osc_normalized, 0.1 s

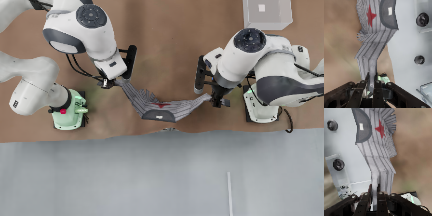R -99 -175 440, -17 6 -98, 96 -22 -18, 12. L -20 195 441, -17 6 -98, -96 19 18, 12. Camera -287 13 1303, 18 0 -98, -4 -100 -1

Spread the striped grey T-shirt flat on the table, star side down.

[0.000, 0.000, 0.000, 0.000, 0.000, 0.000, 1.00, 0.001, 0.002, -0.002, 0.007, 0.002, 0.004, 1.00]
